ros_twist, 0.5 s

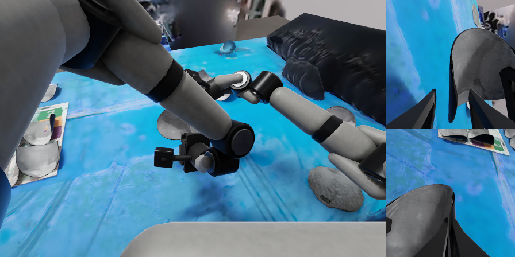R 503 94 182, -9 84 -53, 91 29 30, 4. L 423 80 131, 81 43 -39, 47 -8 88, 36. Base. Camera 64 58 549, 70 -1 -72, 0 -100 1

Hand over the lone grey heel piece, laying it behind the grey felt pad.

right_twist: {linear: {x: 0.058, y: -0.139, z: -0.024}, angular: {x: -0.02, y: 0.15, z: -0.34}}
right_gripper: {position: 0.000}
left_twist: {linear: {x: -0.041, y: 0.125, z: 0.016}, angular: {x: -0.27, y: -0.11, z: 0.40}}
left_gripper: {position: 0.038}
cmd_vel: {linear: {x: 0.000, y: 0.000}, angular: {z: 0.000}}
